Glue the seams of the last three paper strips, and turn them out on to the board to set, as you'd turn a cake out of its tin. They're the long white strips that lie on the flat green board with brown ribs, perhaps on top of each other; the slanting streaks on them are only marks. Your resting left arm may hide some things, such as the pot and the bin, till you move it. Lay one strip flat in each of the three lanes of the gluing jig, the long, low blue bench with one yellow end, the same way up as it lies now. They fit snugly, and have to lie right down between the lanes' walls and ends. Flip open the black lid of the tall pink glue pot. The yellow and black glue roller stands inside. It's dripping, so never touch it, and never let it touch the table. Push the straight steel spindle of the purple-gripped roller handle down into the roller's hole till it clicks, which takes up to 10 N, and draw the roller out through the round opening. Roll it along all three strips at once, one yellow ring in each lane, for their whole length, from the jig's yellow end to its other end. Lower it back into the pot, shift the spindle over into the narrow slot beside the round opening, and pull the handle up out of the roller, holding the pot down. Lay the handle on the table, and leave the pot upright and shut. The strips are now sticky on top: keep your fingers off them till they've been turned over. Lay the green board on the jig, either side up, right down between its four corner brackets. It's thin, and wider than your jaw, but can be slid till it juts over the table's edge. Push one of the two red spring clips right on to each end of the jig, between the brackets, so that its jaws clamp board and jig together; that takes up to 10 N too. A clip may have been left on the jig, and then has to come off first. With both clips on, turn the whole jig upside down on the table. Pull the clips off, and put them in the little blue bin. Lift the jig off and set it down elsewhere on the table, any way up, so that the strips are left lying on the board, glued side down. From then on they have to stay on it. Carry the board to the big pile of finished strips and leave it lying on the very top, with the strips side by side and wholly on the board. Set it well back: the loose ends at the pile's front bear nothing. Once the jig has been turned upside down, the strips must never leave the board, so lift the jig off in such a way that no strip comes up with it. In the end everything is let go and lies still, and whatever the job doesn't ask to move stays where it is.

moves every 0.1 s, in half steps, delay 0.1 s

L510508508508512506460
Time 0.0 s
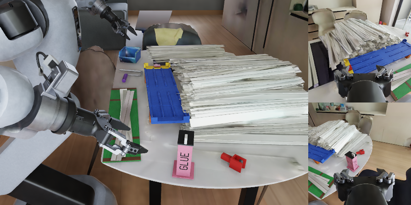C529 R492592377570559540548502412090e352561366 L476593594575561473467500406090e336557583

L522516516514522510460
L538524530524536518463e577420601
L544532540530548522482e607408613
L550536546534552526493
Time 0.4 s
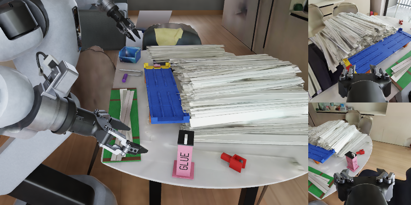C529 R492592377570559540548502412090e352561366 L481597597563571467447507415046e347548595

L552538550534550526500
L556534548534552524500
L556534548534552526500
L558534549532552524500
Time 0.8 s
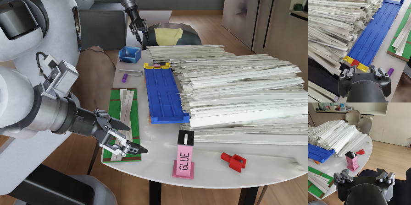C529 R492592377570559540548502412090e352561366 L491605606533589468417512446042e376539613

L560534545532552524500
L554548542532548524500
L552560534528546522500
L530580518518528514500
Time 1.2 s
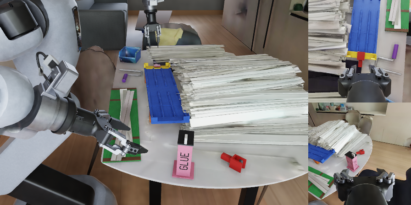C529 R492592377570559540548502412090e352561366 L502614614507598483401504484042e404539619

L514592502508512508500
L496580500502504506500
L498560496e514490498
L498530500e506486500
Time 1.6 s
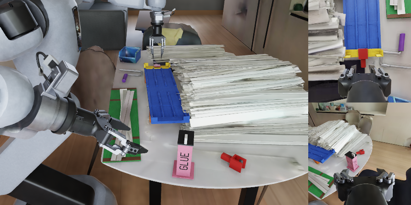C529 R492592377570559540548502412090e352561366 L505629615501599488400500493042e415541618

L498508502
L502500500
hold
hold
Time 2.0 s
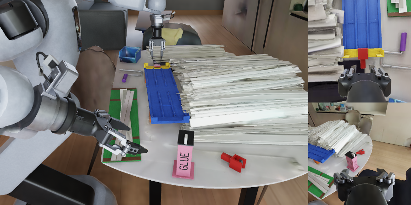C529 R492592377570559540548502412090e352561366 L505632615500599489400499493042e415539618

L498512498
L498524496500498500500
L494534496
L496536496
L496532496
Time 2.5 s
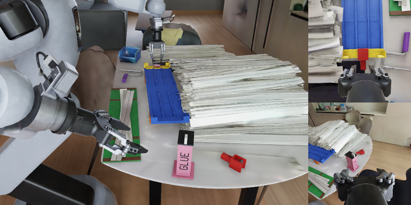C529 R492592377570559540548502412090e352561366 L505636615501599489400500492042e416540618

L498528496
L498516498
L498506500e502490500
Le500490500
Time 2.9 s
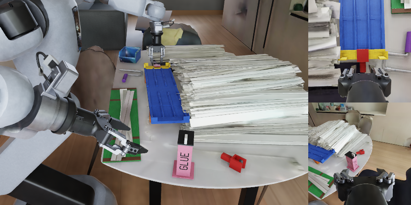C529 R492592377570559540548502412090e352561366 L504641614500599488400500492042e417540618

hold
hold
hold
L502500500502500498465
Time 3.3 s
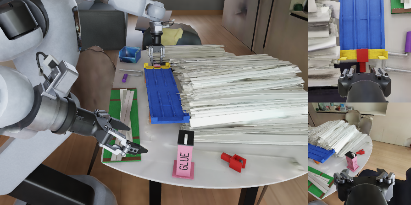C529 R492592377570559540548502412090e352561366 L504641614500599488400499492042e417539618

L500500500502500498465
L498500500500500500477
L498500502500500500489
L498500502500500500489
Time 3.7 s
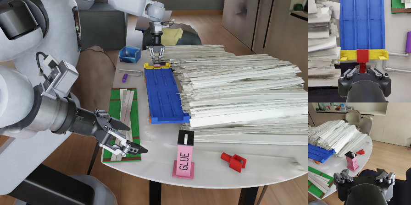C529 R492592377570559540548502412090e352561366 L505641614501599489400500492020e417539618

L498500500500500500489
L498500516
L496500532
L496500542
L494500544
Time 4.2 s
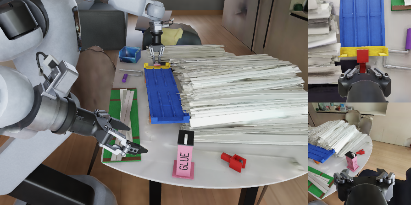C529 R492592377570559540548502412090e352561366 L505641618501599489400501493020e417539618

L494502544
L494502542
L482500544504498502490
L472500548508500502490
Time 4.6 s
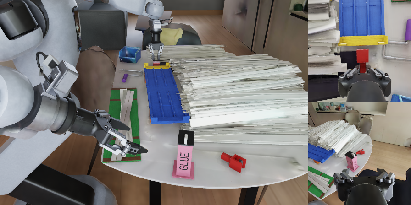C529 R492592377570559540548502412090e352561366 L503641626501599489400500493020e416539618

L464500554512500502490
L462498554512498500490
L468504544510500500490
L472514536508500500490
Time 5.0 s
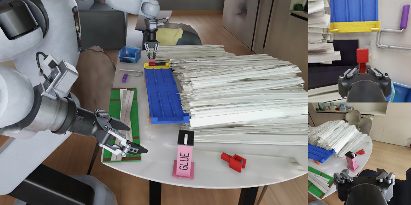C529 R492592377570559540548502412090e352561366 L497641636500600497400500492020e412539618

L484524518
L488532508
L494528502
L496520500
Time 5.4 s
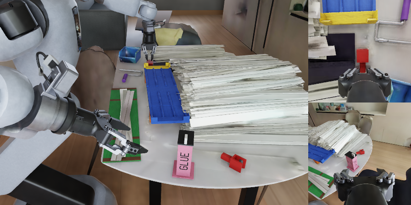C529 R492592377570559540548502412090e352561366 L494645640501600500400501492020e410539618

L498510500
hold
hold
hold
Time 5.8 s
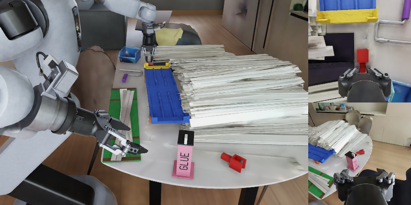C529 R492592377570559540548502412090e352561366 L494647640500600500400500492020e411539618

L500500500500500500521
L500500500500500500521
L500500500500500500516
hold
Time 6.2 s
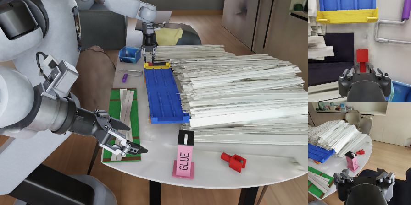C529 R492592377570559540548502412090e352561366 L494647640500600500400500492037e411539618

hold
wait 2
L500472498
L498446496
L500408486
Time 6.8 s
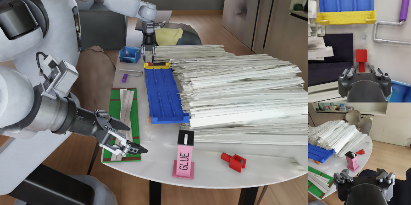C529 R492592377570559540548502412090e352561366 L493644639499600500400499493039e410539618

L496386474
L497408430496502496500
L493444392494504496500
L483476368494506500500
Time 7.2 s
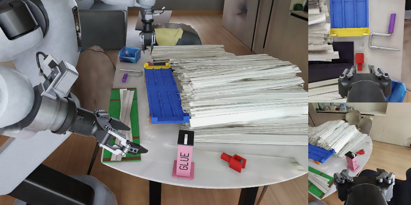C529 R492592377570559540548502412090e352561366 L491626630500600498400500492039e402539619

L485488364494506500500
L481494364492506500500
L479496366492506498500
L481496366492506498500
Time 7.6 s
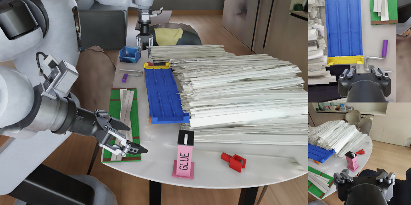C529 R492592377570559540548502412090e352561366 L488624603500600493400499494039e399539618

L479496364492506500500
L479496364494506500500
L477498364494506500500
L477498364492506500500
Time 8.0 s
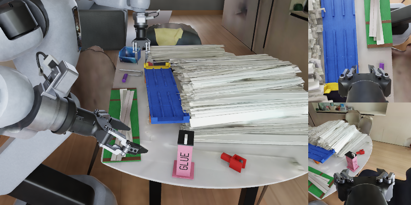C529 R492592377570559540548502412090e352561366 L484623576500599488400500496039e401539618

L477498366492506500500
L475498366494506500500
L475498366494506502500
L475498366492506502500
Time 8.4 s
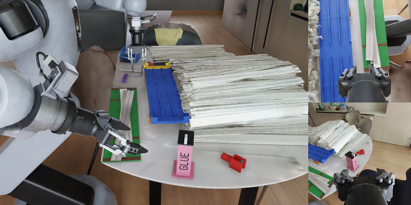C529 R492592377570559540548502412090e352561366 L480623548500599483400500498039e411536618

L477498368492506500500
L477500376498502500500e637292425
L475500378504500498500e647302399
L475516394506498498500e641360391
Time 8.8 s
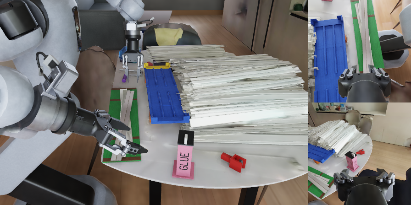C529 R492592377570559540548502412090e352561366 L477622519499596473400500502039e432520611

L475528398504502500500e627434399
L477544410
L483552420498504500500
L487562432e593520421
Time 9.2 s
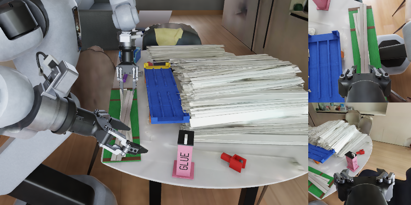C529 R492592377570559540548502412090e352561366 L474628499500597475400501502039e458506592

L489568436e589516409
L492564466
L492554486
L498530498e520500470
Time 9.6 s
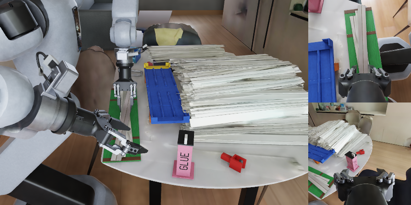C529 R492592377570559540548502412090e352561366 L472641488500597474400500502039e473510578

L500510500e508486478
L504500504
hold
hold
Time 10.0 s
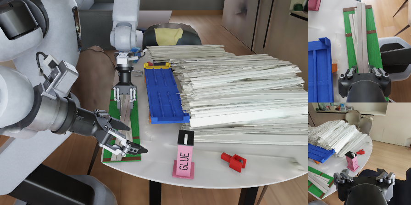C529 R492592377570559540548502412090e352561366 L471643488499597474400500502039e475510575

hold
L500504502
L498508500
L496510500e510472464
L496508500e510462452
L502508506
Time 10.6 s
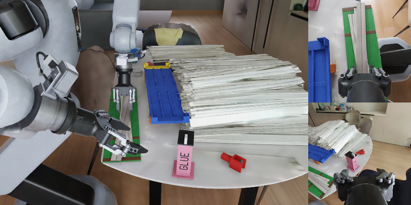C529 R492592377570559540548502412090e352561366 L471645488499596473400500502039e476508572

L502510502
L500506500e506478466
L498506500e506472460
L502508504
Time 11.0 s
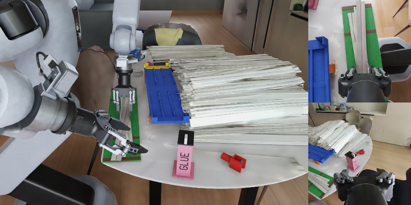C529 R492592377570559540548502412090e352561366 L471646488499596474400500502039e477505566

L500508502
L500500500
hold
hold
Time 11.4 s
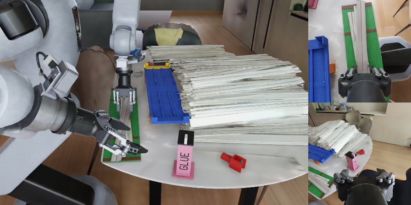C529 R492592377570559540548502412090e352561366 L471646488500597474400500502039e478503564

hold
L500498500500500500486
L500498500500500500486
L500500500500500500490
L500500500500500500492
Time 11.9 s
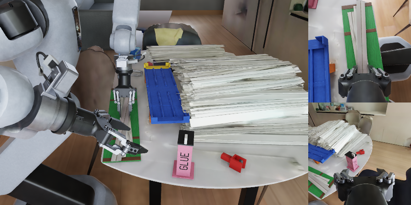C529 R492592377570559540548502412090e352561366 L471646488499597474400500502033e477503564

L500500500500500500492
L500500500500500500492
L500480500
L502460500
L506434504
